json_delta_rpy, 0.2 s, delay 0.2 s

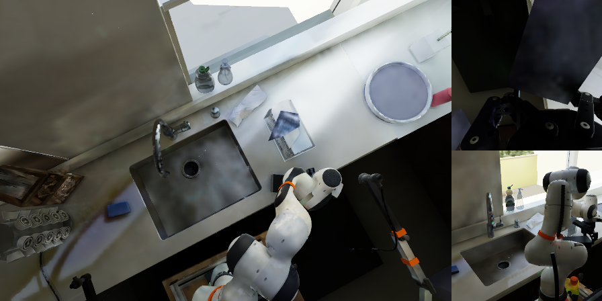R 222 -566 31, -8 -6 -99, 98 -20 -7, 77. Camera 384 -181 1332, 13 -6 -99, -44 -90 0

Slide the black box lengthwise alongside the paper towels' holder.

{"arm": {"position": {"x": 2.7, "y": 26.7, "z": -0.3}, "rotation": {"roll": -0.4, "pitch": -0.6, "yaw": -8.5}}}
